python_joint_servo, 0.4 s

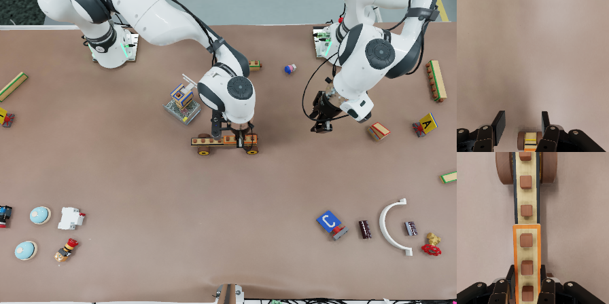R joints 49 46 4 -79 -3 127 143, 448 59 71, 0 2 -100, -100 -2 0, 32. L joints -17 -6 -8 -137 -11 134 -107, 442 306 203, -1 -14 -99, 100 0 -1, 48. Camera 861 37 1038, -35 -2 -94, -1 100 -2
right.servo_j([0.848, 0.807, 0.071, -1.381, -0.046, 2.208, 2.494])
right.gripper.move(0.032)
left.servo_j([-0.290, -0.098, -0.148, -2.394, -0.192, 2.346, -1.871])
left.gripper.move(0.048)

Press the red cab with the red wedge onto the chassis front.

right.servo_j([0.848, 0.805, 0.071, -1.364, -0.044, 2.176, 2.491])
right.gripper.move(0.048)
left.servo_j([-0.281, -0.105, -0.132, -2.412, -0.196, 2.348, -1.804])
left.gripper.move(0.053)
